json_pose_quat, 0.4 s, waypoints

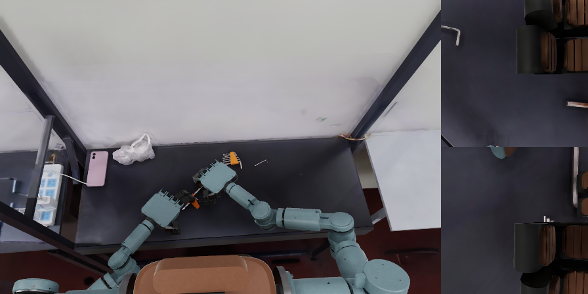R 413 -14 32, -25 -13 -96, -92 -27 28, 76, tips -75 -64 115, -94 -151 119, -70 -164 116, -14 -82 62, 6 -92 54. L 322 111 22, -17 3 -98, 95 -26 -18, 118, tips -80 58 118, -106 189 104, -82 202 100, -12 82 61, 8 92 53. Camera -28 -20 1284, 45 -3 -89, -5 -100 1
{"right": {"position": [0.413, -0.014, 0.032], "rotation": [0.129, 0.794, -0.591, -0.064], "gripper": 0.076, "thumb": [-0.075, -0.064, 0.115], "index": [-0.094, -0.151, 0.119], "middle": [-0.070, -0.164, 0.116], "ring": [-0.014, -0.082, 0.062], "little": [0.006, -0.092, 0.054]}, "left": {"position": [0.322, 0.111, 0.022], "rotation": [0.067, -0.790, -0.606, 0.059], "gripper": 0.118, "thumb": [-0.080, 0.058, 0.118], "index": [-0.106, 0.189, 0.104], "middle": [-0.082, 0.202, 0.100], "ring": [-0.012, 0.082, 0.061], "little": [0.008, 0.092, 0.053]}}

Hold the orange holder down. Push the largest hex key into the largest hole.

{"right": {"rotation": [0.131, 0.793, -0.592, -0.064], "gripper": 0.077, "thumb": [-0.075, -0.065, 0.115], "index": [-0.094, -0.152, 0.119], "middle": [-0.071, -0.165, 0.115], "little": [0.006, -0.092, 0.053]}, "left": {"position": [0.324, 0.109, 0.021], "rotation": [0.072, -0.786, -0.611, 0.059], "gripper": 0.117, "index": [-0.105, 0.188, 0.105], "middle": [-0.082, 0.203, 0.099]}}
